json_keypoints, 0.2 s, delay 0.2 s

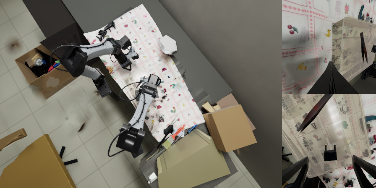R 230 -19 80, 3 15 -99, 94 -35 -3, 91. L 227 194 58, 19 -51 -84, 1 -85 52, 0. Camera 119 -153 1016, 9 16 -98, 87 -50 0
{"right": {"points": [227.0, -37.0, 198.9, 178.2, 0.2, 81.7, 282.5, -38.3, 78.8]}, "left": {"points": [204.6, 255.1, 159.1, 227.3, 185.2, 63.7, 227.1, 202.2, 53.3]}}

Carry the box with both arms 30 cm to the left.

{"right": {"points": [228.7, -158.9, 181.0, 172.7, -93.5, 79.3, 288.5, -101.6, 76.6]}, "left": {"points": [209.5, 244.2, 144.0, 230.5, 173.7, 48.7, 230.3, 190.7, 38.1]}}
